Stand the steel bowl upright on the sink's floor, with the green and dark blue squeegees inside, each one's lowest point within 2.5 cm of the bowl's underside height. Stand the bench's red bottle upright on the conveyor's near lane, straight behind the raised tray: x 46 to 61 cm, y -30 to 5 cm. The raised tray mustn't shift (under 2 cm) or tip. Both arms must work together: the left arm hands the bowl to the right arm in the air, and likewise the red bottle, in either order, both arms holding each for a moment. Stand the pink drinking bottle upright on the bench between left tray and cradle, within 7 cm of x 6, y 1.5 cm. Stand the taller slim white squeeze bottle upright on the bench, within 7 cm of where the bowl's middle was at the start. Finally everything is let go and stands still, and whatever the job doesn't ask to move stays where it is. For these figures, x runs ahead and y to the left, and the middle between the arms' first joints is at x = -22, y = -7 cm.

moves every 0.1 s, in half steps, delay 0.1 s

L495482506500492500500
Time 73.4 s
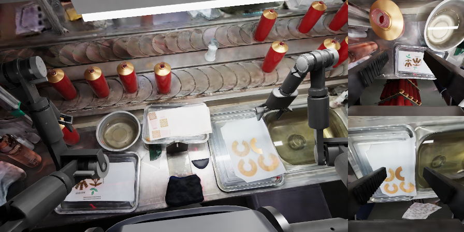C563 R600721355502600494600498507075e628686305 L391705334500600494599501512073e417680295

L495464513502482500500
L478472534506456505492
L465490548507434507492
L462496550508428505486
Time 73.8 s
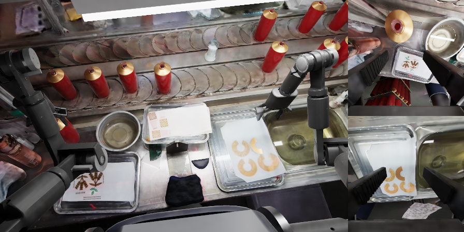C563 R600721355502600494600498507075e628686305 L386700339498600496593504537069e416676299

L462498552508428505492
L473498541506446505492e486480515
L485498529502464502500e479492508
L489500513502482502500
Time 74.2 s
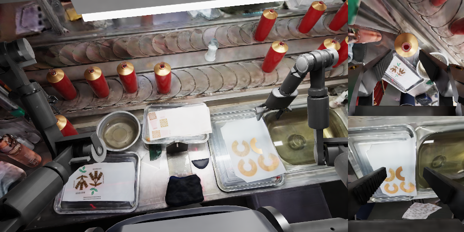C563 R600721355502600494600498507075e628686305 L379700348495600499565504576056e416671302

hold
L504500500
L504500502
L506502503
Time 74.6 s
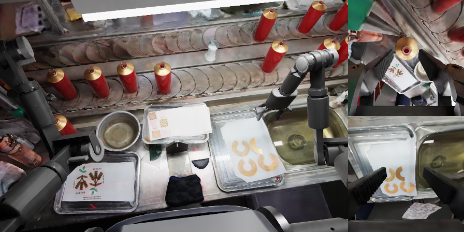C563 R600721355502600494600498507075e628686305 L377700349494600499561504579055e415671302

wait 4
L500516500
L500532500
L500538498498500500495
L500538498498500500495e480530482
L500522498500500500460e477522487
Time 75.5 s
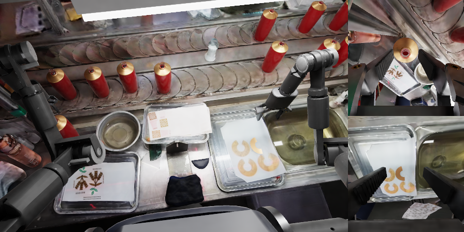C563 R600721355502600494600498507075e628686305 L378705350495600500562503579052e415673300

L494508495500502502460
L498500498500500500461
L500500500500500500479
L500500500500500500479
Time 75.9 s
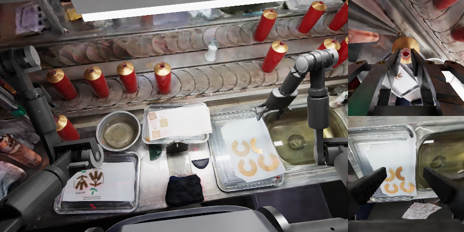C563 R600721355502600494600498507075e628686305 L378707350494600500562504578021e413675299

L500500500500500500479
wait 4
R478500520510490505500 L504474500
R455500539519482508500 L506444503
R429502559531472513500 L529414507502510500490
R409502575538462518500 L551398508502520500490e501450532
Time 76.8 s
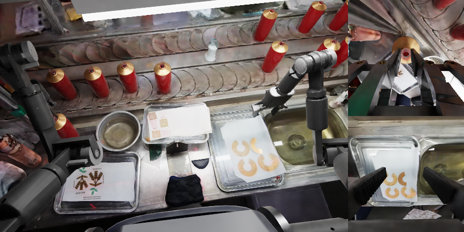C563 R594721362498600505599502516075e627687305 L379701349495600498563505577021e413672301

R403504578538460518500e504516478 L588422508506540501490e520472516
R401504580540460518500e509516477 L610452504508556501490
R401504576540460518500 L627470502508558499490
R398506567538460520500 L629474502506556499490
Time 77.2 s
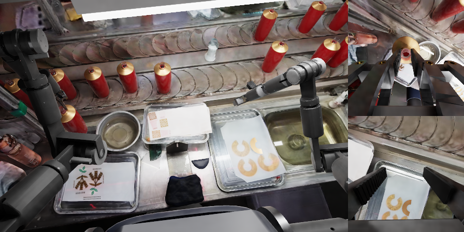C563 R573720380478592532588505546075e627691300 L398686350495600504584502554021e419667305

R387512542538460524500 L630478504506548501490
R379518519535460526500 L632484508506542501490
R381524485529464527500e502540430 L625490512504536500490
R382530457523468527500e500538426 L623492513504530502490
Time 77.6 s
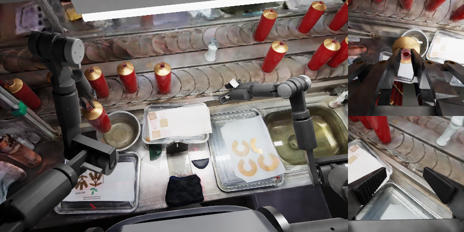C563 R547720389450573546569501572075e626699289 L426682351498600509597500523021e427666304

R388532440519470524500 L623496515504526502490
R391532432518470524500 L621498517504524502490
R389530432518470524500 L619498519504524502490
R389528432515472526500 L618496521504522502490
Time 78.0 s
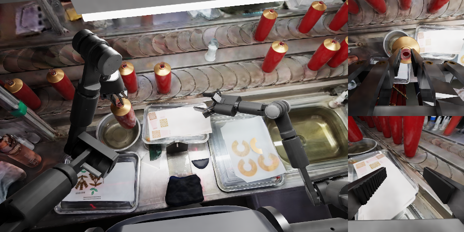C563 R523724378427553543550498587075e623706275 L452682355499599512600500504021e428663306

R391528434515472526500 L616496523504520502490
R390526436515472526500 L616496525504522500490
R417520451510480517500 L584496521504514500490
R438514463506486515500 L559494514504510502490e496446520
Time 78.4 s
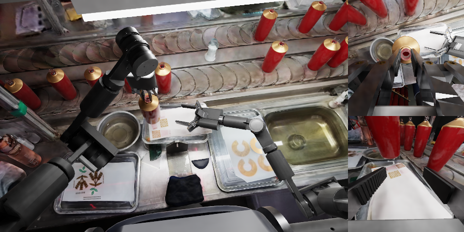C563 R501729365412534532531492595075e616710267 L477682360502599514599500489021e429652311

R468506482503492508500 L529496507502506502490e493466513
R490504495 L501496506
L498498502
hold
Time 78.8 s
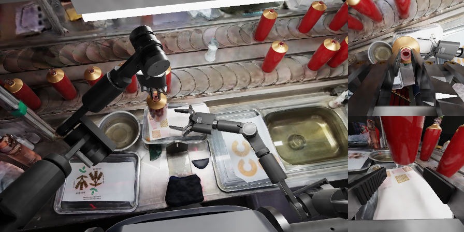C563 R495731361409529528527492596075e611711265 L483682361502599515599501485021e429646313

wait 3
R477506504
R457512509
R446506512
R446498512
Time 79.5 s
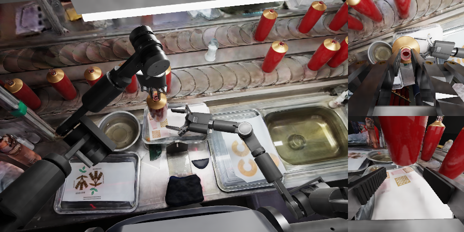C563 R490732363409530528527493596075e607711267 L483682361502599515599501485021e428646313

R451490511
R455486511
R467476506
R482466502
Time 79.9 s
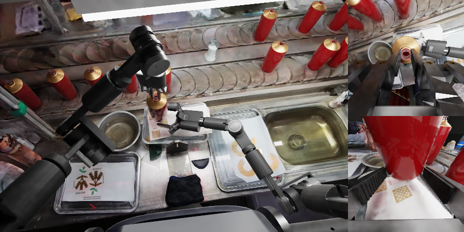C563 R481731365409530528527493596075e600710270 L483682361502599515599501485021e428646313

R492478501500500500460
R498492502500500500460
R500498500500500500460
R500500500500500500460
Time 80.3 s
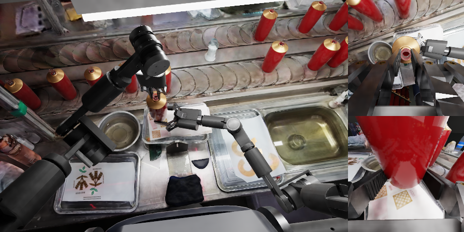C563 R480728365409530528528493596066e599710272 L483682361501599515599501485021e428646313

R500500500500500500460
R500500500500500500460
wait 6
L500500500500500500540
L500500500500500500540
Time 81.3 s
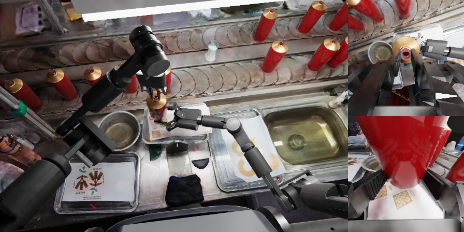C563 R480728365409530528528493596066e599710272 L483682361501599515599501485022e428646313

L500500500500500500537
L500500500500500500519
L500500500500500500506
hold
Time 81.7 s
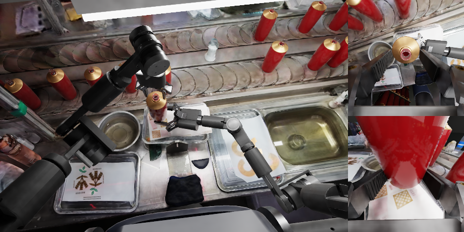C563 R480729365409530528527493596066e599710272 L483682361501599515599501485059e428646313

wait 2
L495502473
L492502445
L488532428496500500500
L482560422494500499500e457556487
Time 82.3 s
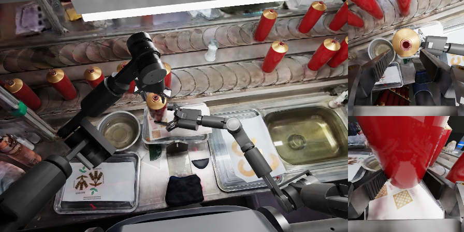C563 R480729365409530528527493596066e599710272 L482681354501599515599501486060e427650312

R523498515498504500490 L477594435490500501506e441562486
R545496531498508502490 L465616454488500503506
R575492552496512502490 L473626455486498502508
R594492565494516499490 L479626451486498502506
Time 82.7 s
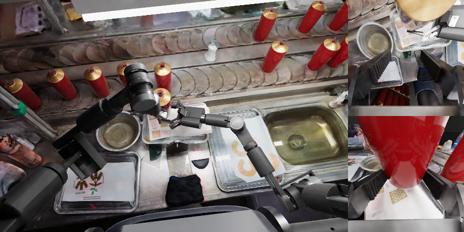C563 R485728369410530531531496595066e602710272 L478701342501600508599500486063e419664307

R605490574496518500490 L487624450486498502500
R607490574496518502490 L493626451488498501500
R600498583496518502490 L499622450490498501500
R591504590496518500490 L504620448490498503500e505574436
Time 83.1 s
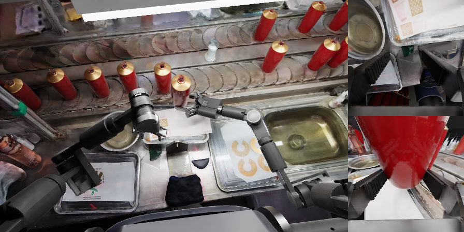C563 R506726384414530541543500590066e609709275 L476725333501600500599499488066e414678299

R573514603498520500490 L504594462492500501500e514562443
R558520613500518500490e473484547 L507570471494500499500
R538524615498516502490 L502536484
R527524620500518502490 L499512494
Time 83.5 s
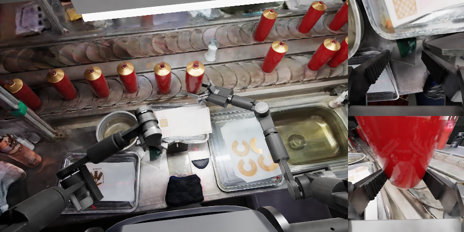C563 R521731405420532551554501584066e608705283 L477743327500600496599499488066e415689290

R520534611500516500490 Le511510487
R517538600500512502490 Le514512485
R509542569498506502490 L504500496
R502542540
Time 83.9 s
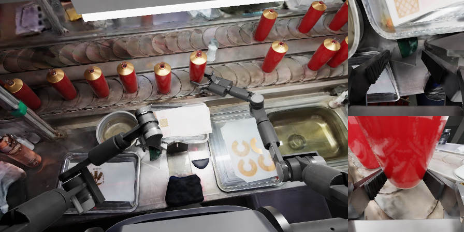C563 R526739426425532559562500579065e599699296 L477744327500600496599500488066e416690288

R500522520
R499502508
hold
hold
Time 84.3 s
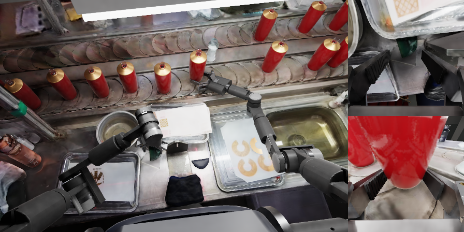C563 R526743430426532559562501578065e595694302 L477744327500600496599500488066e416690288

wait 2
R500506500 L505518492498508500500
R500516500 L507534487498516498500
R498518500 L503546490500510500500
R498518500 L498552496e505524470
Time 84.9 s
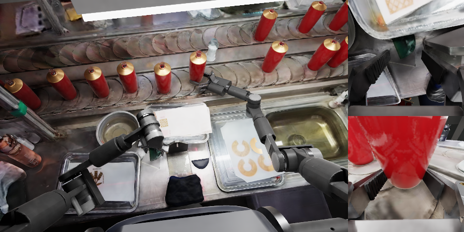C563 R526745430426532559562501578065e595694302 L478748325501600496598499482066e416691287

R500510500 L496542496e511524471
L503528492
L500520498
L500518500
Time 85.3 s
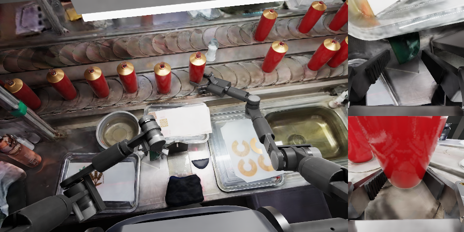C563 R526747430426532559562501578065e594693303 L478755325500600496598499481066e416695282

L498512498e507508487
L498504498e507508489
L502502496
hold
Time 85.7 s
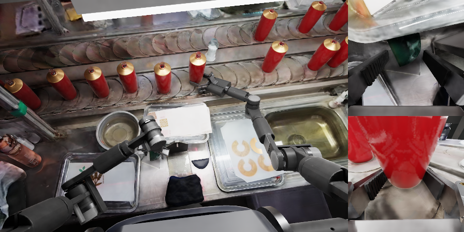C563 R526747430426532559562501578065e594693303 L477757325500600496598499480071e417696281

hold
R500502500 L500500498498498498500
R500504500 L500498498
R500504500500502500514 L500496500498498498493
R498502498500502500510 L500494500500500498493
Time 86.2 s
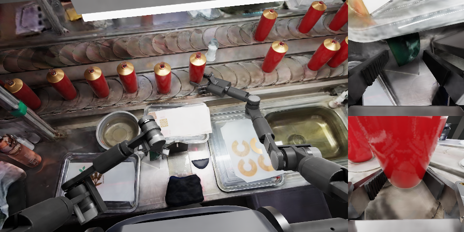C563 R526747430426532559563501578065e594693303 L478757325501600495598498481070e417696281

R498502498500500500510 L500494502500500500489
R498500500500500502505 L500496500500500500492
L502496500500500500490e509504495
L502500500500500500492e509504493
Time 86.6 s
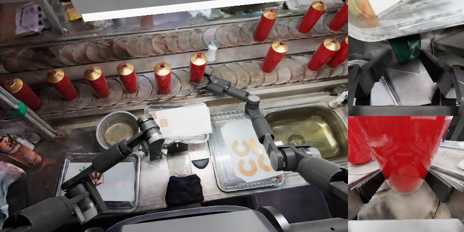C563 R526746431426530560563501578073e594693303 L477755325501600495598498481059e417696281

L502502498500500500495
hold
hold
hold
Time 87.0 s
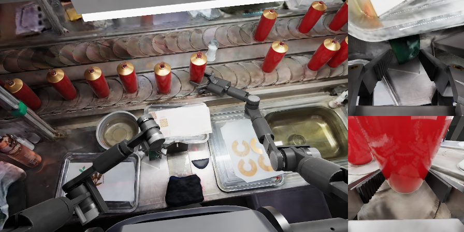C563 R525746431426530560563501578073e593693303 L477755325501600495598499482056e418696281

L500500498500500500460
hold
L505502490498500498460
L501500494498500500460
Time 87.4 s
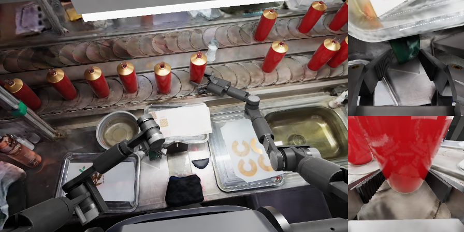C563 R525746430426530560563501578073e593694303 L477755325501600496598498482055e418696280

L500500498500500500460
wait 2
R518500486 L498496480
R535500472 L496492461
R553494459 L495480451
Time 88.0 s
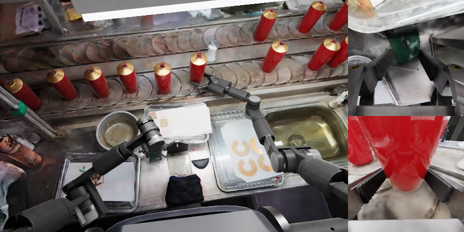C563 R527745429426530560563502577073e596695300 L477754322501600495598498482055e417697279

R560482452 L496470445
R570464433499498492500 L496434467
R575448420493496487500 L495402491e536484516
R551446397483492470500 L474396531502490498490e529474531
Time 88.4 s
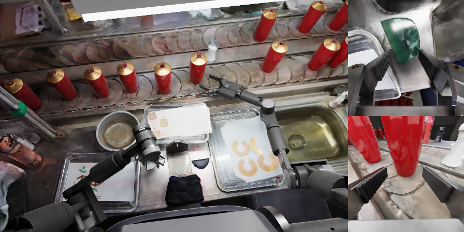C563 R539738418426533559563503578073e610702289 L475745312500600494598499482055e418699276

R524454386473490455500 L456408556502480498490
R509454378472482445500 L429442579504470502490
R505452382474478443500e547442571 L415472593506464503490
R499464381474474443500e505440587 L407492595506464503490e434474535
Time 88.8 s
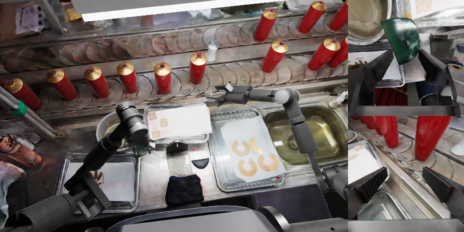C563 R544730392437567540556502583073e631697288 L464729325501600496600499498055e418694283

R497470381476470443500 L401500594504464502490e428472534
R493476383480466447500 L396520587504470504490
R485480382481466452500 L401538578504474502490
R479484377486468460495 L422540554502482502490
